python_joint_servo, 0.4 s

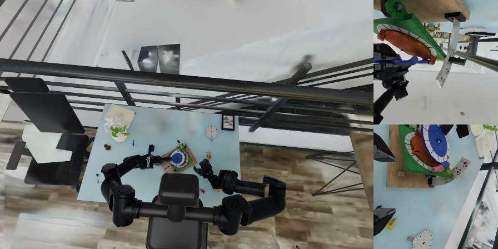R joints -42 -68 100 -133 -59 11 -41, 287 -121 154, 61 41 -68, 61 -79 7, 77. L joints -26 39 -72 -59 102 39 -71, 305 94 128, 16 -97 19, 6 21 98, 6. Camera 72 -22 1427, 37 1 -93, 8 -100 2
right.servo_j([-0.730, -1.179, 1.753, -2.321, -1.034, 0.200, -0.721])
right.gripper.move(0.077)
left.servo_j([-0.446, 0.678, -1.251, -1.035, 1.785, 0.684, -1.233])
left.gripper.move(0.006)

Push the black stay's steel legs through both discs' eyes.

right.servo_j([-0.224, -0.904, 1.769, -1.868, -0.684, -0.495, -1.229])
right.gripper.move(0.087)
left.gripper.move(0.000)
